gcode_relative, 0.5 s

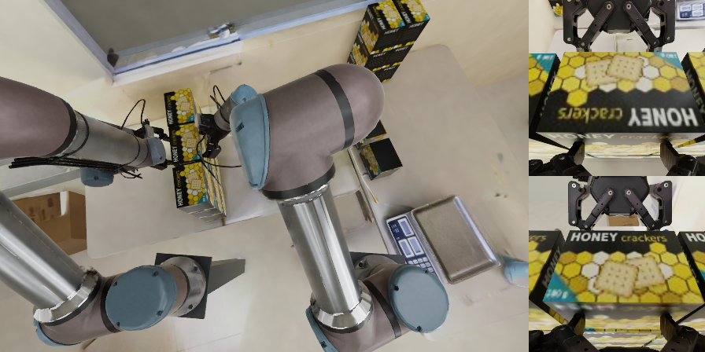R 469 264 319, -13 62 -77, 98 20 0, 88. L 444 369 319, 11 -51 -85, -98 -19 -2, 88. Camera 83 1 1175, 29 4 -96, -1 -100 -4

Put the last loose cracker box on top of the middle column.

T1 G91 G1 X4.8 Y-22.6 Z1.7
T2 G91 G1 X-4.7 Y22.3 Z1.3 A0.1 B0.0 C0.0 S87.6
